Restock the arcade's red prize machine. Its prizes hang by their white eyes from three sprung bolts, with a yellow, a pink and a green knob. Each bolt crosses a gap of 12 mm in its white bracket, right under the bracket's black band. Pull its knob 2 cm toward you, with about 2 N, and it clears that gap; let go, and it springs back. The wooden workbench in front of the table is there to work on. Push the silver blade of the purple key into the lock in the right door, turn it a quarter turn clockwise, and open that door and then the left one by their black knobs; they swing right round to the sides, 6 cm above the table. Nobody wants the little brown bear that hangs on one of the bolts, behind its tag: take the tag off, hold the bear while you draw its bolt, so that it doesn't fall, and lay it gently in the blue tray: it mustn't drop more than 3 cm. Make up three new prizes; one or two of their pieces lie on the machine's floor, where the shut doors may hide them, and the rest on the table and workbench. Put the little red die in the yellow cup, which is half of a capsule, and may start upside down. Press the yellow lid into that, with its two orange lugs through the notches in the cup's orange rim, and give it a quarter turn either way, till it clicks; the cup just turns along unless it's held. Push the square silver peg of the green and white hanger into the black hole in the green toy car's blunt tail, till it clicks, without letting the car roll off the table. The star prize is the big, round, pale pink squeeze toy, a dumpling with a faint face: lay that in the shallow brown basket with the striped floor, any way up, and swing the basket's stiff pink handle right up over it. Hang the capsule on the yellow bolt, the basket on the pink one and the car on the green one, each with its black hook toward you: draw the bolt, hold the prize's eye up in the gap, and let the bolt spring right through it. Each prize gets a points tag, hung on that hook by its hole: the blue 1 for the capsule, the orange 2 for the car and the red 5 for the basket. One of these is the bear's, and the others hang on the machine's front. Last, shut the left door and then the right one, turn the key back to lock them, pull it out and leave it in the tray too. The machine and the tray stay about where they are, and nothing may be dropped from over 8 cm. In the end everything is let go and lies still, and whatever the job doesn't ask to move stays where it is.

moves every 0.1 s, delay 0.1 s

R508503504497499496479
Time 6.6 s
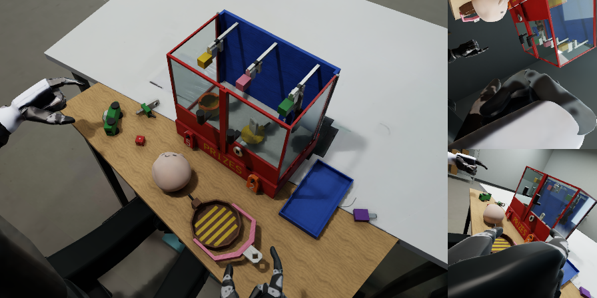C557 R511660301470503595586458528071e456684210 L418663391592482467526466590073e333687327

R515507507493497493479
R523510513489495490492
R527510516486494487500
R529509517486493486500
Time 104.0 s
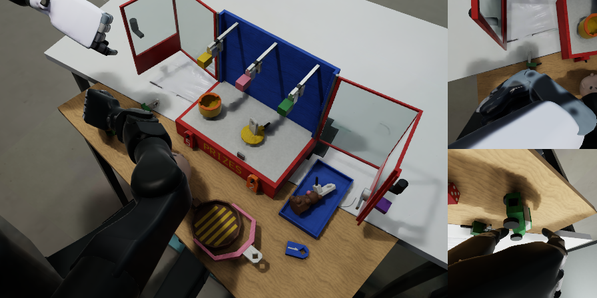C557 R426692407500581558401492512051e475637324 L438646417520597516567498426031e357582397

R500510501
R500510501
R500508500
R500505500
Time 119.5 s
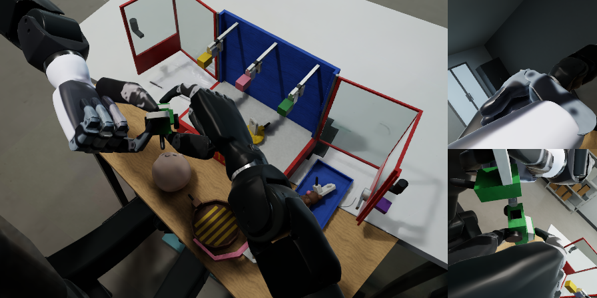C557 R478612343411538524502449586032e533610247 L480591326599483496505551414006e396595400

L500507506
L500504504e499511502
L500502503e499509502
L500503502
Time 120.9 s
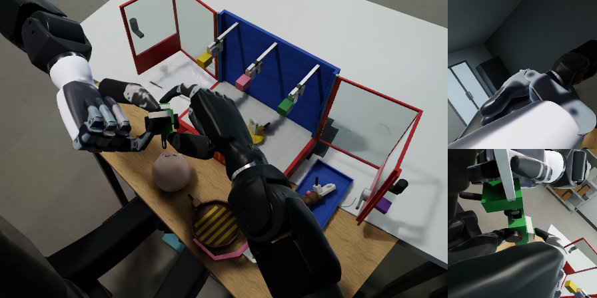C557 R478612343411538524502449586032e533610247 L480593327599484497506550414006e395599401

hold
hold
hold
L500503502
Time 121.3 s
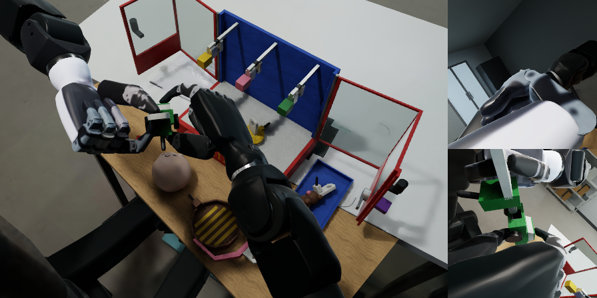C557 R478612343411538524502449586032e533610247 L480594327599484497506550414006e395599401

L499506504
L499507506
L499508506
L499508507
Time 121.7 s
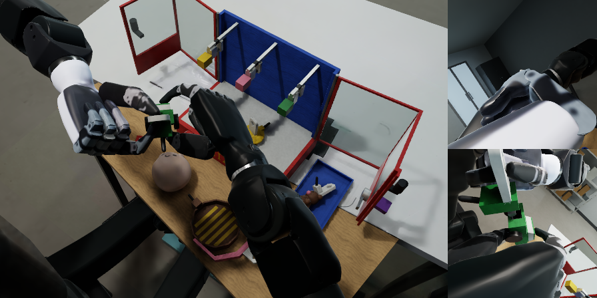C557 R478612343411538524502449586032e533611247 L480595327598483496506550414006e395601402

L499510507e496515503
L499510508e496517503
L499510507
R501499501 L499510506
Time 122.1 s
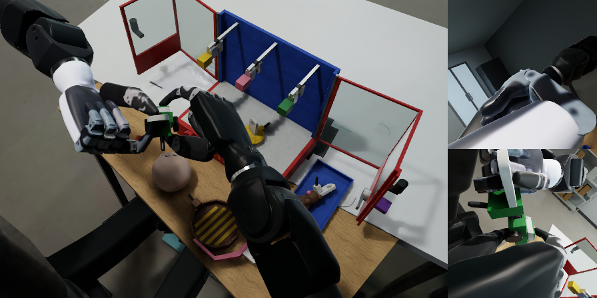C557 R478613342410538524502450586032e533611247 L479598329598483496505550414006e394605402

L499509506
L499508506
R501498501 L499509506
R501498500 L499510508e496513502
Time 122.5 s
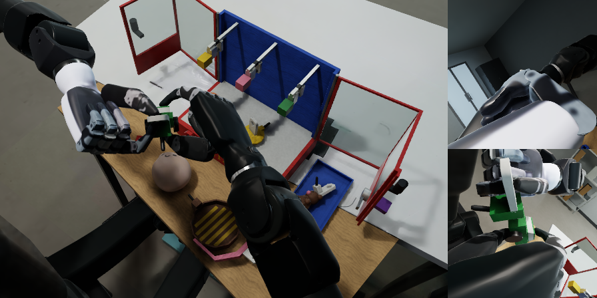C557 R478613343410538523502450587032e533611247 L479599330598482496505549413006e393607403

R501498500 L500510508e496514501
R502498500 L501510507
R502497500 L502510506500499503498
R501496500 L502510506501499503498
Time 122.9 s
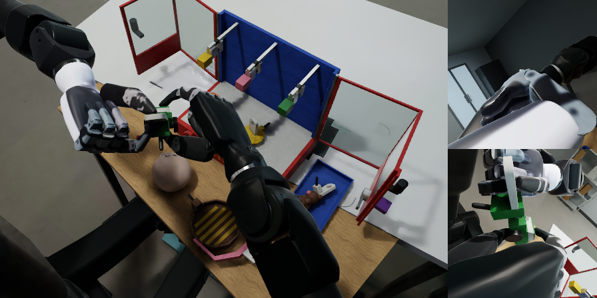C557 R478614343410538523502450587032e533611247 L478599331598481495505549413006e393610403

R501496500 L502509506500499503498
R501496500 L502509505500499503498
R501496500 L501509505501499503498
R501496499 L501509505501499503498
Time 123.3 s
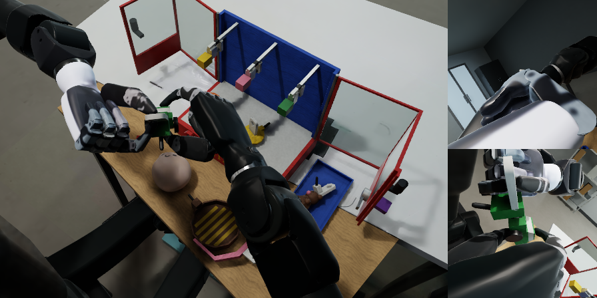C557 R478614343411538523502451587032e533611247 L478599331598481494505549413006e393610403

R500496499 L501509505501499503498
R501496500 L501509505501498503498
R501496500 L501509505501498503498
R500496499 L502509505501499503498
R500497499 L502509505501499503498
R500497500 L501509505501499503498
R500496500 L501509505501498503498
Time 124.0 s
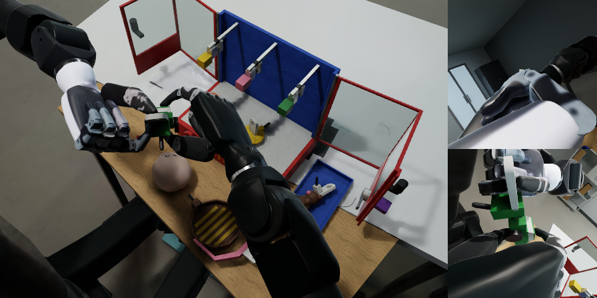C557 R478614343411538523502451587032e533611247 L478599331598481494505549413006e393610403

R500496500 L501509505501498503498
R500497500 L504510505500499503498
R500497500 L506512504
R500498500 L505512504498498503498
R498498500 L503512504497498503498
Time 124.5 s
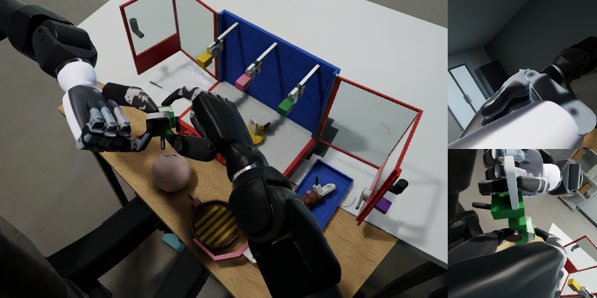C557 R479614343411538524502450587032e533611247 L479599331598480495505548412006e393611403

R498498500 L502513504497498505498
R498499499 L502514504497497506498e499510500
R498499499 L502514504500497507498e499506500
L502515503502497508498
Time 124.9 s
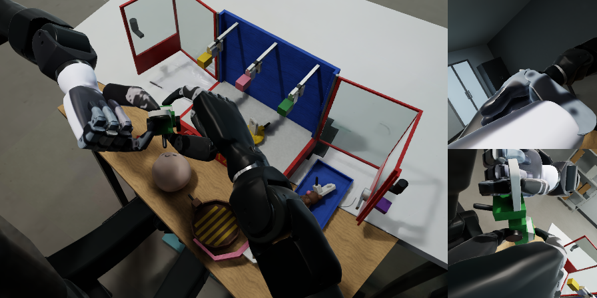C557 R479613343411538524502450587032e533611247 L479598331598481498507545411006e393612403

L502515503504498507498
L502514503506498507498
L501513503506499505498
L501512502507500504498
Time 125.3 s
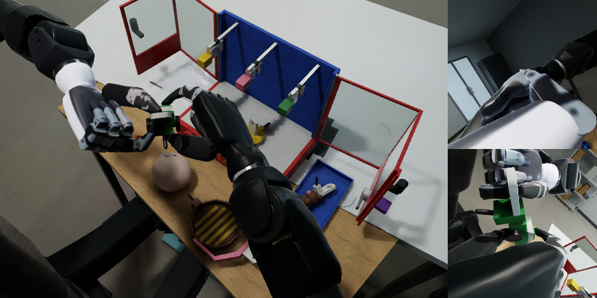C557 R479613343411538524502450586032e533611247 L479600332599485499507548413006e393611403

L501512503506501503498
L501511503506502501498
L501511504504502500498
L501512504503502500498
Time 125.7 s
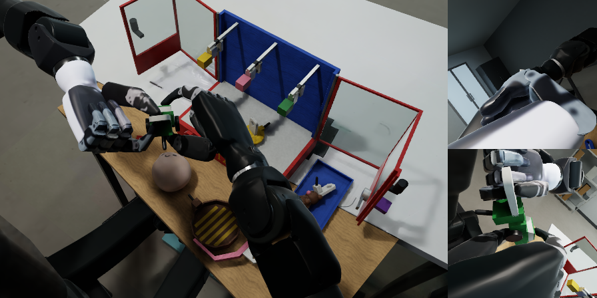C557 R478613343411538524502450586032e533611247 L479600331598483495505554416006e393610403

L501512504501502500498
L502512504500502500498
L502512504499501500498
L502511504497501500498
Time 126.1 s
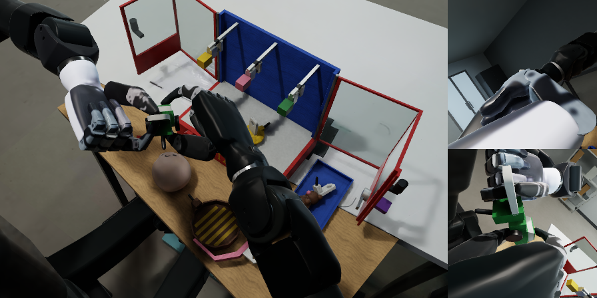C557 R479613343411538524502450586032e533611247 L479600331597478491505554416006e393612403

L502511504496500501498e501522499
L502511504495500502498e501524499
L503511504495499503498
L503511503495498504498
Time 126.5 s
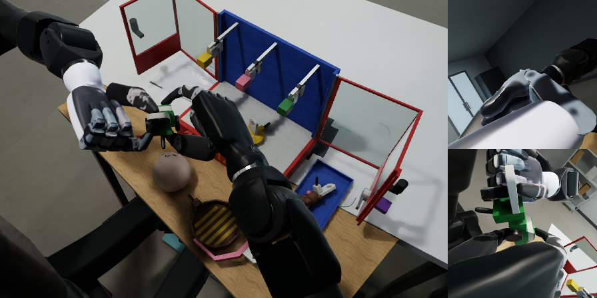C557 R479613343411538524502450586032e533611247 L479600332596475491505549413006e394617403

L503510503496497505498
L503511504497497506498
L502511503500497507498
L502511503502497507498
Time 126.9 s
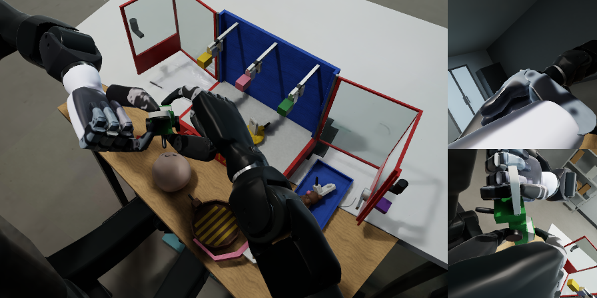C557 R479613343411538524502450587032e533611247 L479600332597477495506545411006e394619402

L502511502505498506498e499497500
L502510502506499504498
L501510502504500504498
L502510503502499504498
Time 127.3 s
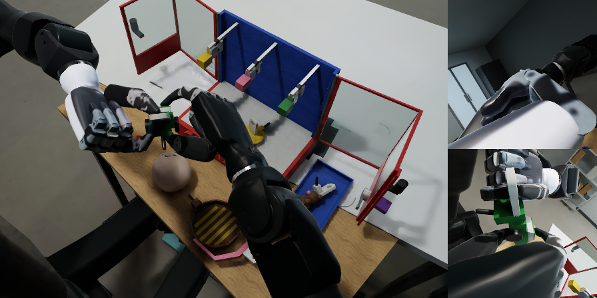C557 R478614343411538524502450587032e533611247 L479600332598480495505548412006e394618403

L502510503502499503498
L502509503501499503498
L502509503501499503498
L502509503501499503498
L502509503501499503498
L501509503501499503498
L502508503501499503498
L502508503
L501509503
L501509503
L502508503
L501508503
L501511505
L501513506
L501513506
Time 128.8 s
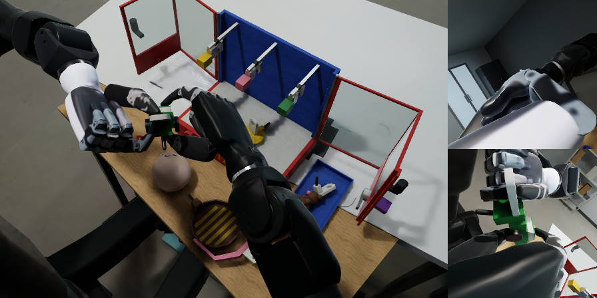C557 R478613343411538524502450587032e533611247 L479600332598480495505549413006e394617403

L501513506500499503498
L501512505501499503498
L501512505501499503498
L501512505501499503498
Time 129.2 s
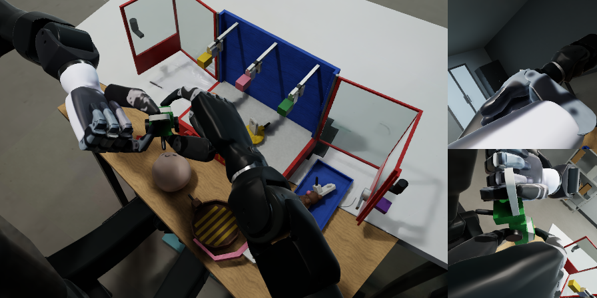C557 R478614343411538524502450587032e533611247 L479600332598480494505549413006e394618403

L501512505501499503498
L501512505501498503498
L501512505501498503498
L502512505501499503498
L502512505500499504498
L502512506500498504498
L502512505501498503498
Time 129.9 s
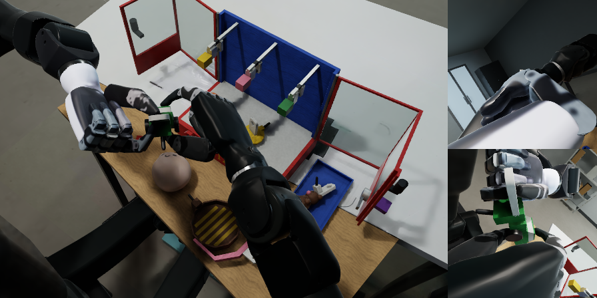C557 R478614343411538524502450587032e533611247 L479600332598480494505549413006e394618403

L502512505501498503498
L502509504500498504498
L503506501500498504498
L503504500501499503498
L503502498
L503503499
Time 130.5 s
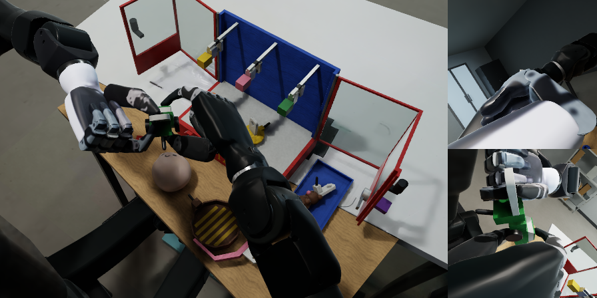C557 R478613343411538524502450586032e533611247 L479600331598481495505549413006e394617403

L502504500
L501504500
L501504500
L502504500
L501504500
L501505501
L501504500
L501504500
L501504500
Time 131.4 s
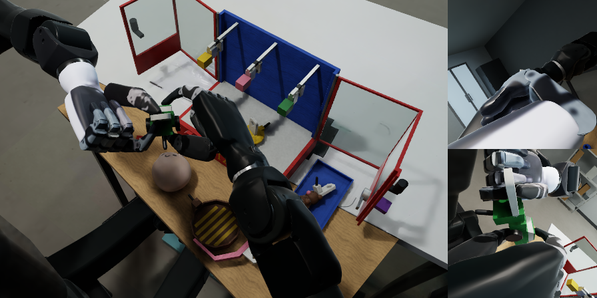C557 R479613343411538524502450586031e533611247 L479600331598482496505550414006e394616403

L501504500
L501504500
L501504500
L501504500500500501527
L501503500500500501527
L501502500500500501514
L500499500500500500505
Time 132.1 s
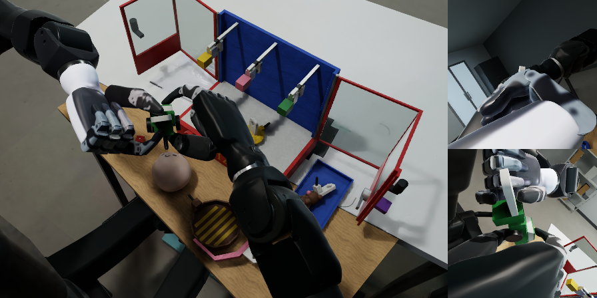C557 R479613343411538525503449586031e533611247 L480601331599483495504550413021e394616403

hold
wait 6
L491500501500500499513
L482502501500500499513
R510492508500503500490 L472503501499500499507
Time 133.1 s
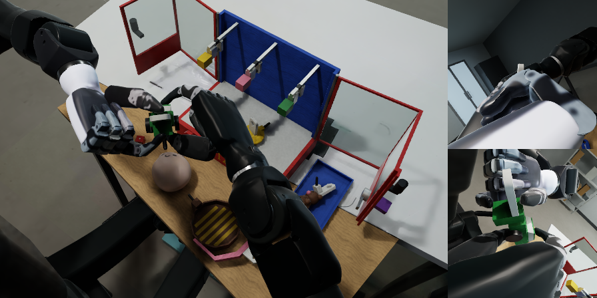C557 R478612342410538524502449586031e533611247 L478602332599484496504550414030e393616403

R522483515501506501490 L466502501
R519485513501506501490 L476501500
R522492513499506499490 L492500504497498500500
R528495516498507499490 L501500507494496501500
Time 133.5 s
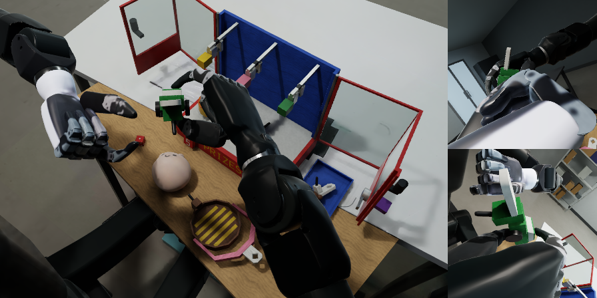C557 R483607346411536529506447585031e533609248 L470605332599485496504550414032e385618404

R535493520498509500490 L502502506493495502500
R523497513498506500490 L501500503495497501500
R523502512498506500490e500505504 L503500502495498500500
R530507514497508500490e500508505 L507501504494496501500
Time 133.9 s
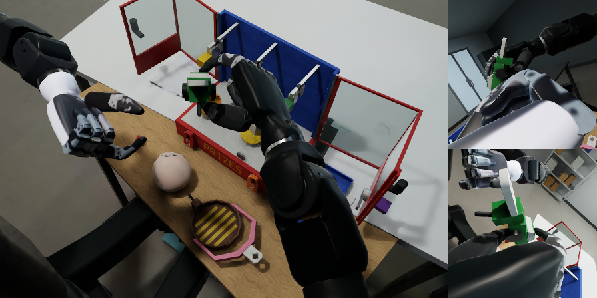C557 R493604351415537536513448584031e533607249 L471607335599489503508545411032e384620404

R537509517497510501490 L509504505493495502500
R526511511497507501490 L505500502495498500500
R525513509496506501490 L506501502495498500500
R531517510496507500490 L510502505493496501500
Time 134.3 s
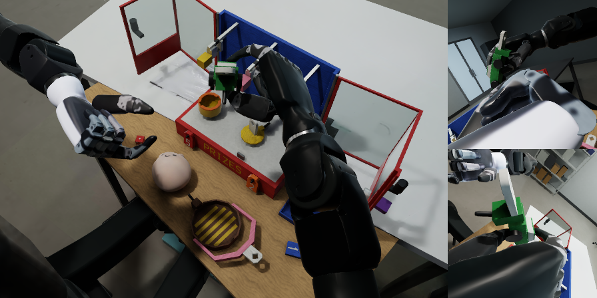C557 R503604356418538543521449583031e533608251 L475610337599493509512539409032e385622404

R538519512496509500490 L512504506492495502500
R525515507496506501490 L507501503495497501500
R524519504495506501490 L508501503495497500500
R529524502495507501490 L511501505494496500500
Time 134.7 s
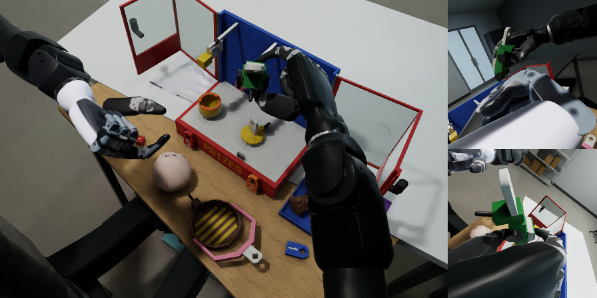C557 R514607359422539549528451583031e533610252 L479612339599498516516533407032e387625403

R535528502494509501490 L514504506493495502500
R524522501495506501490 L508501503495497501500
R522525499494505501490 L508500503495497500500
R525531497493506501490 L511502505493495501500e507500499
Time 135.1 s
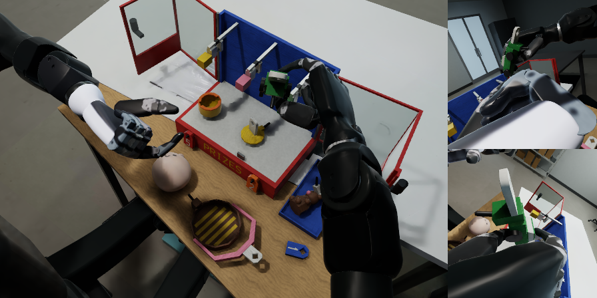C557 R524614359426540554535455582031e533611251 L483615342598502522520528406032e390628402

R530534495493508501490 L514504506492494501500e509501498
R520525496495506501490 L509499502496497500500
R516530496494506502490 L509497502496498500500
R517537496492506502490 L512499505494496500500
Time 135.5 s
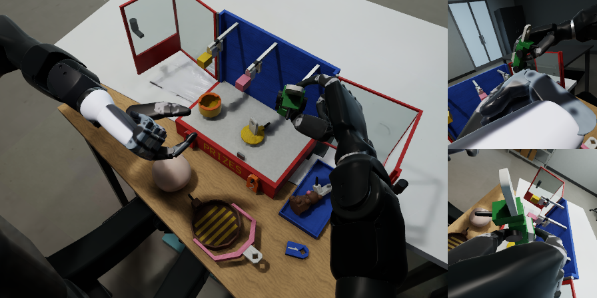C557 R531622359429542556541460582031e533614251 L488620344596509528526522406032e392629401

R519543496491507502490 L514502506493494500500
R514531497493505502490e499515500 L509500502495497500500
R507534499493505503490e499518501 L509501502495497501500e507499498
R503541500493505505490 L512501506494495501500e509499498
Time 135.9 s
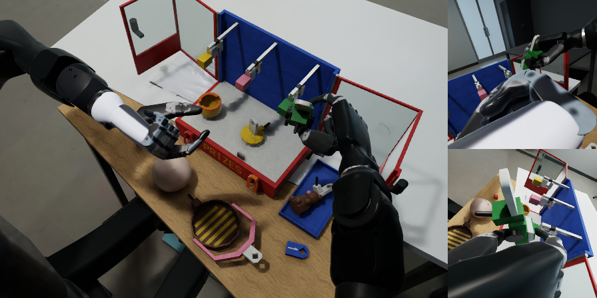C557 R537632358432546558547467582031e533617250 L492622347593513533531517407032e395631400

R502547500492505505490 L514501506493495500500
R501535500494504503490 L509497502495497499500
R498535500493505503490 L509498502495497500500
R497540501491506504490 L512500505494495500500
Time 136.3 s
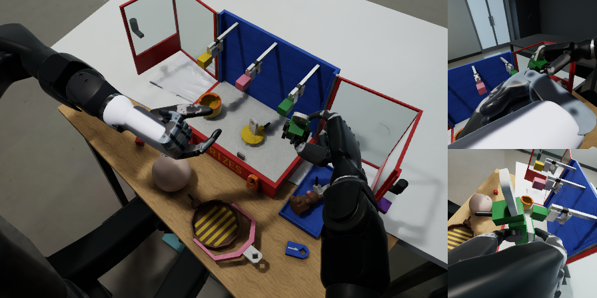C557 R537644358433546559554475580031e532623252 L497625349591519538536512408032e398633399

R493545502490505505490 L514502507493494501500
R494533501493503503490 L509500503495497500500e508497498
R492532501491505504490 L511501504494496500500e509497498
R491538502488508506490 L515503508493493501500
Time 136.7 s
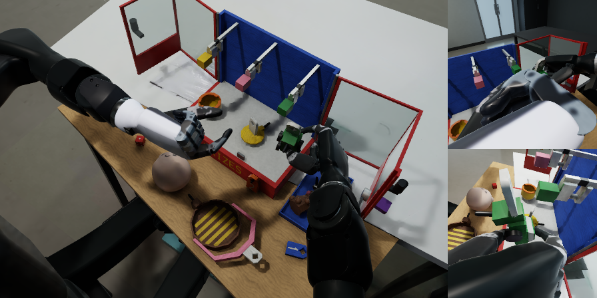C557 R536656359435549559560485578031e531626254 L501629351587526542542507410032e401634398

R491533502490506506490 L514498506494494500500
R488532504489507506490 L515500504493494501500
R490534505486511506490e499495520 L519504508491492502500
R494525513489507504490e498490527 L522506509490491502500
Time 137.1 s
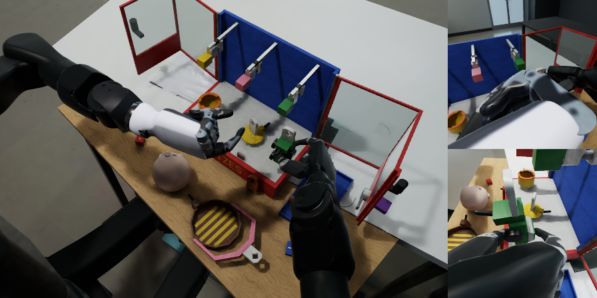C557 R534668361438551560571502571031e530629258 L507633355581534548550502414033e405636396

R500511521494502500490 L522506509490491502500
R510500529 L520506508490491502500
R509503527 L518505507491492502500
R506504520e495489526 L513501504494494501500e513498494
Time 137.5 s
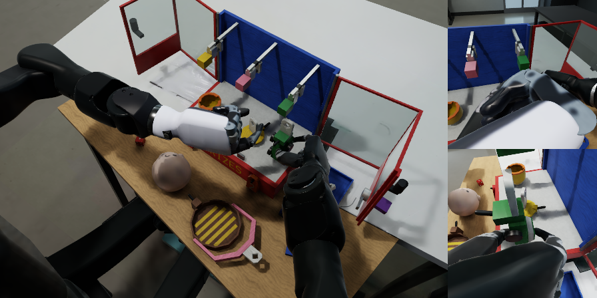C557 R535671369440554559574508567031e529626268 L515637359572544554561496421033e411639392

R505504516e495486523 L509498502495496500500e510496496
R508502514 L507496502497497499500
R508500514 L507493502497497498500
R504502511 L506493502497498498500
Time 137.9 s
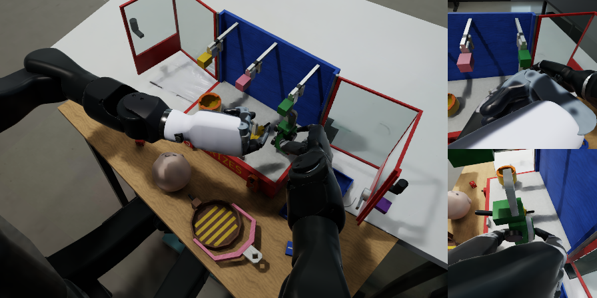C557 R537671375440554559574508567031e527623276 L518641361567549555566494425033e414640390

R503505507e496492513 L505493501497498498500
R502503504e497489511 L503492501498498498500
R504499503 L501491500
R505494504 L501490501
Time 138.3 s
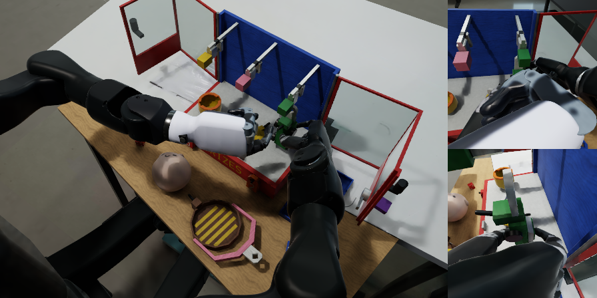C557 R538672378439554558573509568031e526621281 L519642361566551555567494426033e416640389

R504496504 L501490501
R503501501 L501490501
R502504499 L500493500
R501505497e500496502 L500496500
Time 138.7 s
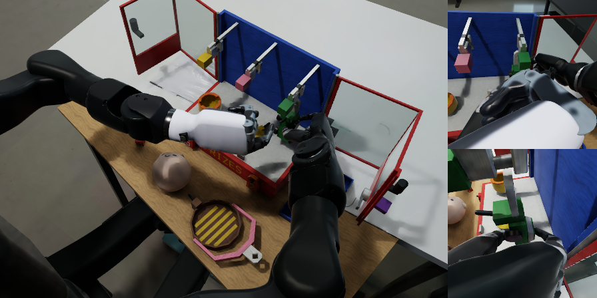C557 R539669380440554559573508568031e526619282 L519641361566550556567492427033e416640389

R501505497e500496502 L500498500
R503504498
R502502499
R502502499
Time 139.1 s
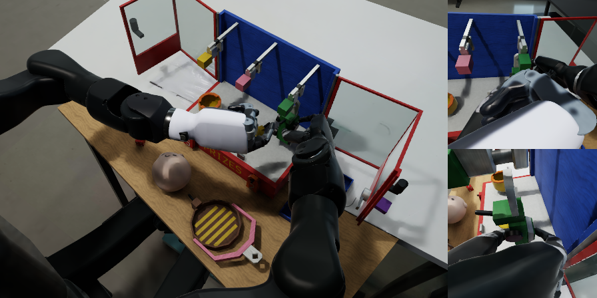C557 R538670380439554558573509568031e525619283 L519640361566550556568492427033e416640389

R501502499
hold
hold
hold
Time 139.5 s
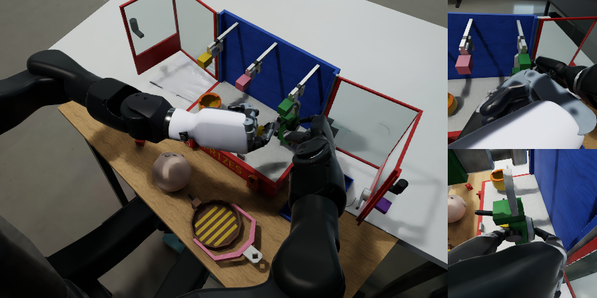C557 R539670379440555558573509567031e525618283 L519640361566550556568492427033e416640389

hold
R501499500 L509500509
L517500517
R501499499 L517499518
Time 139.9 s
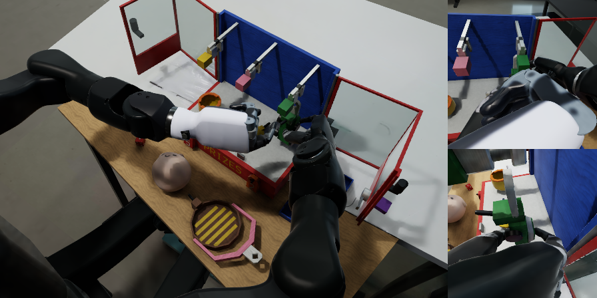C557 R539670379440555558573509567031e525618283 L521640363567550555567491426033e416639389

L514502513
L512505508
Re499492503 L510508507
Re499490504 L508507506
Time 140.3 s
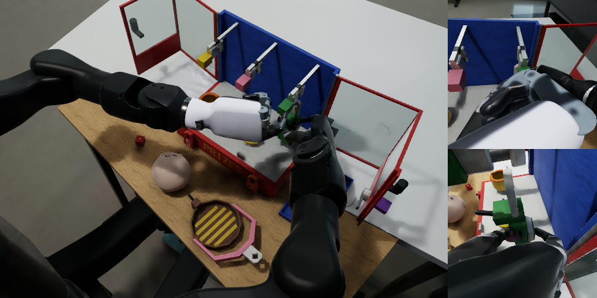C557 R539670379439554558573510567031e525618283 L526641368567550555567491427033e419639387

R502499500 L506506504
R500497501 L506505503
L506505503
L506506504
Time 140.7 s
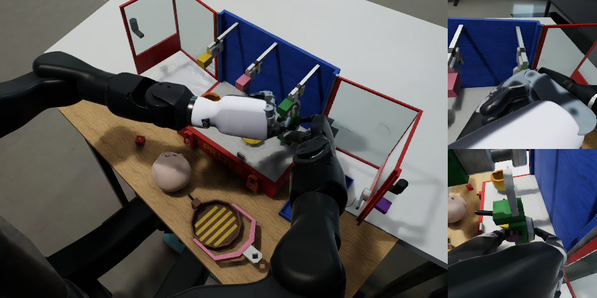C557 R539670379440555558573509567031e525616284 L529643370567551555568490427033e420639386

L505505504
L504504502
Re499494503 L502503500
Re499494503 L501502499
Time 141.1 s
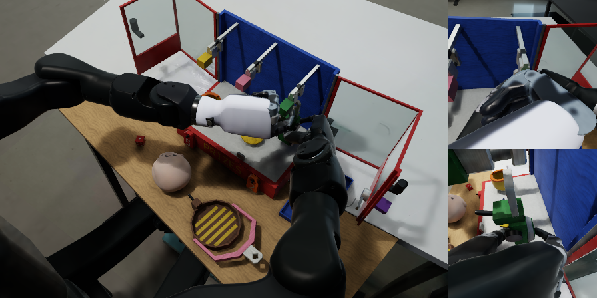C557 R539670379440554558573510567031e525616284 L530644371566551555568490427033e421639386

hold
hold
hold
hold
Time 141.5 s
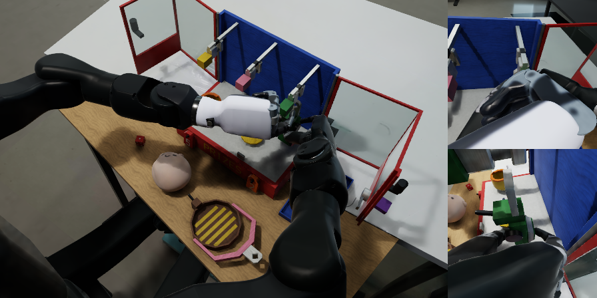C557 R539670379440555558573509567031e525615284 L531644371566551555568491427033e421639386

L500501500500501500474
L500500500500500500474
L500500501500500500488
L499500502500499500493
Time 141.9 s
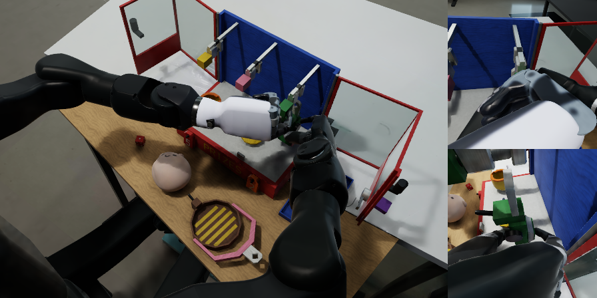C557 R539670379440555558573509567031e525614284 L531644370567550554567491426020e421639385

L499500501500500500493
L500501501500500500493
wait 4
L496500496
L493500492
L491500489
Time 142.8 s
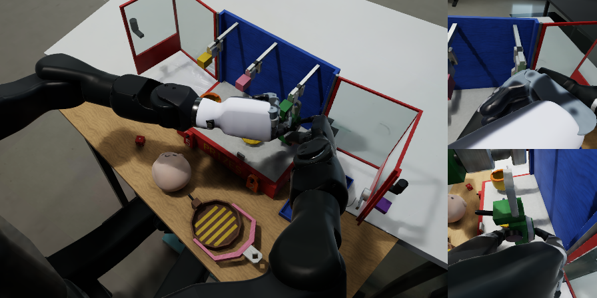C557 R539670379440555558573509567031e525614284 L530644370567550555567491426020e421639386

L490499488
L494498492
L497498496
R500495500 L498498497
